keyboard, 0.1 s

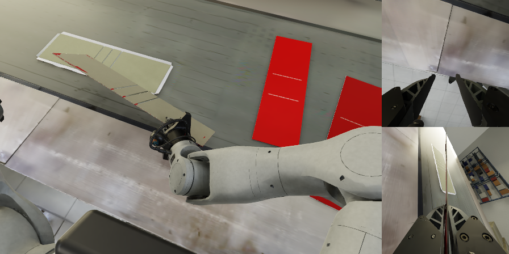R -75 626 380, -32 43 84, 44 -72 54, 2. L -573 595 373, -2 99 -12, 99 0 -13, 50. Camera 771, 0 87 49, 100 0 0

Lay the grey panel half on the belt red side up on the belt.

R> d5 r11 w11 k4 e4 j4 x2
